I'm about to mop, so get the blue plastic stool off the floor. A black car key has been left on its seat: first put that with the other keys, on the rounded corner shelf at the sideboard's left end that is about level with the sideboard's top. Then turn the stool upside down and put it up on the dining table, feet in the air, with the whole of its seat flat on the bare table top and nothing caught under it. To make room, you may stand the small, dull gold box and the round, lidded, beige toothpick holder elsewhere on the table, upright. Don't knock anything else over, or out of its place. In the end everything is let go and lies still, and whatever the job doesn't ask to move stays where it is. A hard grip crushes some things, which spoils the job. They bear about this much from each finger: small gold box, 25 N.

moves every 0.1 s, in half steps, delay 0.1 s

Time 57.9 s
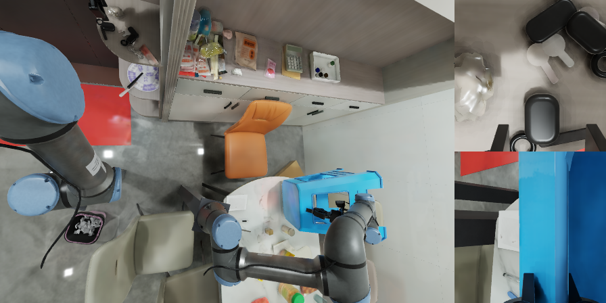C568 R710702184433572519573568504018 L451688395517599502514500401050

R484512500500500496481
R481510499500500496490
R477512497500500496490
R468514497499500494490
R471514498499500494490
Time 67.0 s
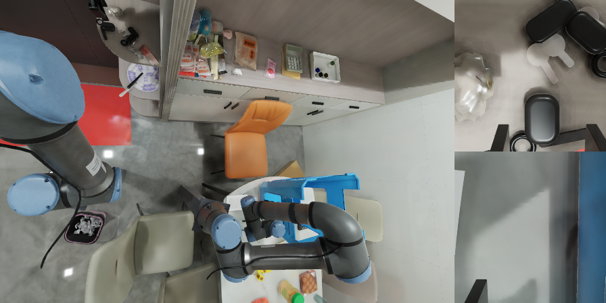C568 R661754179527596510596473505076 L451688395517599502514500401050

R467492496495500507500
R467494496496500509500
R467492496495500507500
R469494495497502506500
R463478496495502512500
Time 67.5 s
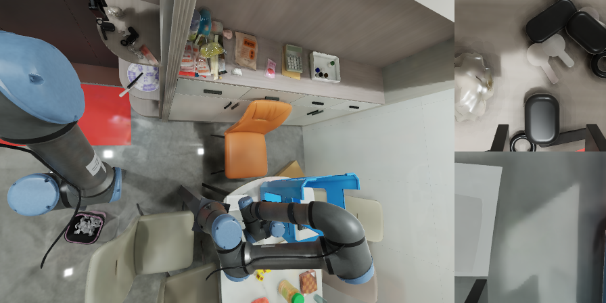C568 R654753178522597506597478505076 L451688395517599502514500401050

R457462497494502517500
R458438499493500520500
R460430498495500519500
R478450499497500511500
R491478501
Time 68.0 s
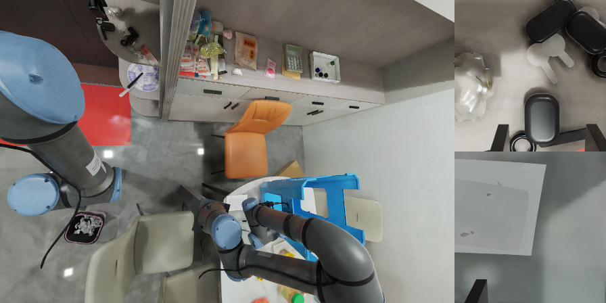C568 R645742178509600502599491505076 L451688395517599502514500401050

hold
hold
hold
hold
hold
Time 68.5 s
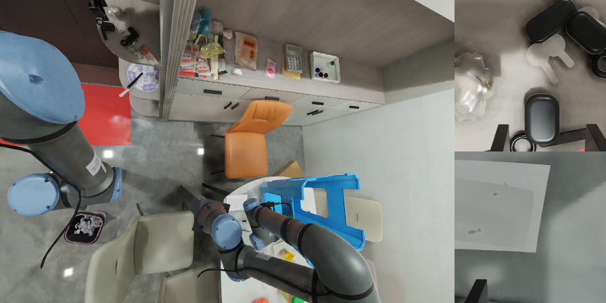C568 R645741178508600501600492505076 L451688395517599502514500401050

hold
hold
hold
hold
hold
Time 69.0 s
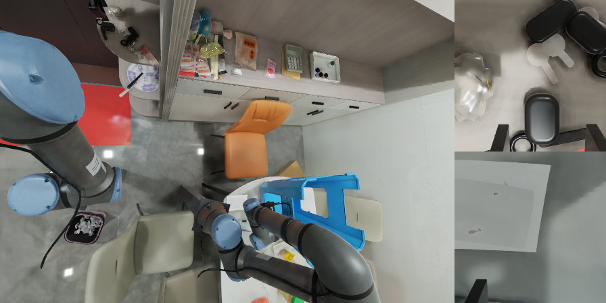C568 R645741178508600501600492505076 L451688395517599502514500401050

hold
hold
hold
hold
hold
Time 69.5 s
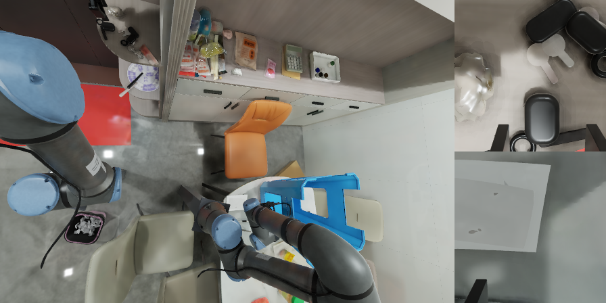C568 R645741178508600501600492505076 L451688395517599502514500401050

done
